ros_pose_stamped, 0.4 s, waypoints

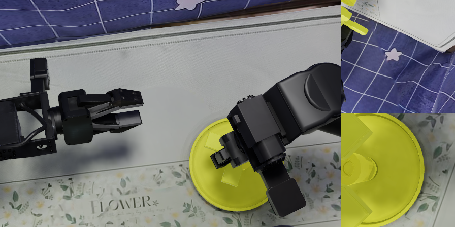R 252 -108 139, 0 1 -100, -25 97 1, 69. L 346 65 228, 0 -98 -18, 40 -16 90, 45. Camera 154 40 1087, 20 -4 -98, -19 -98 0
right_pose: {position: {x: 0.2519, y: -0.1083, z: 0.1386}, orientation: {x: 0.127, y: -0.992, z: -0.007, w: 0.001}}
right_gripper: {position: 0.0694}
left_pose: {position: {x: 0.3461, y: 0.0650, z: 0.2277}, orientation: {x: 0.751, y: 0.159, z: -0.131, w: 0.628}}
left_gripper: {position: 0.0447}

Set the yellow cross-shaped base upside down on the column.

right_pose: {position: {x: 0.2530, y: -0.1107, z: 0.1389}, orientation: {x: 0.129, y: -0.992, z: -0.003, w: -0.001}}
right_gripper: {position: 0.0648}
left_pose: {position: {x: 0.3461, y: 0.0650, z: 0.2276}, orientation: {x: 0.751, y: 0.160, z: -0.131, w: 0.627}}
left_gripper: {position: 0.0457}
